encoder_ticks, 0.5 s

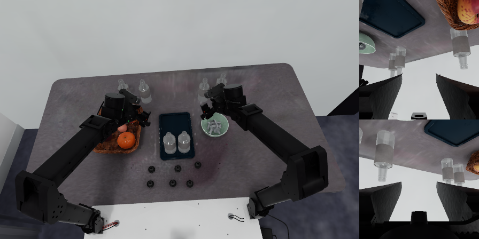R joints 14 85 61 -15 -11 -13, 411 -167 192, 66 41 -63, -53 84 0, 54. L joints -21 88 67 -18 13 11, 395 101 201, 60 -50 -63, 64 77 0, 55. Camera -93 -15 920, 51 -3 -86, -9 -100 -1
2208,3013,2746,1877,1918,1904,54,1806,3047,2806,1844,2191,2174,55

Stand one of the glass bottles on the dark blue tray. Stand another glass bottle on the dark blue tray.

2153,3118,2849,1892,1914,1907,55,1856,3144,2897,1861,2190,2171,55
